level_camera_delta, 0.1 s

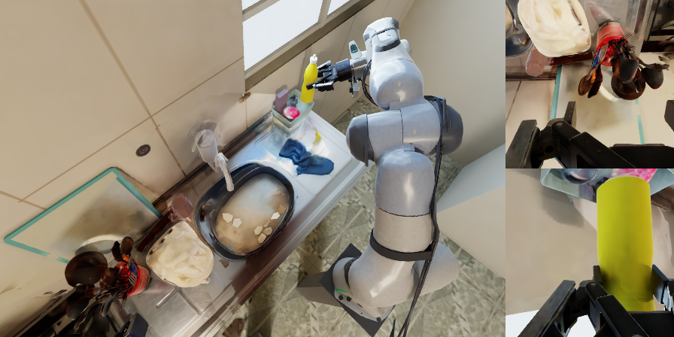R 230 737 756, -87 50 7, -12 -6 -99, 51. L -272 564 -81, -33 87 36, -73 0 -68, 88. Camera 1007, 0 90 44, 100 0 0

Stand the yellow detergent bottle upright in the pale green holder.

R503518515508489504476 L500500500500500500501
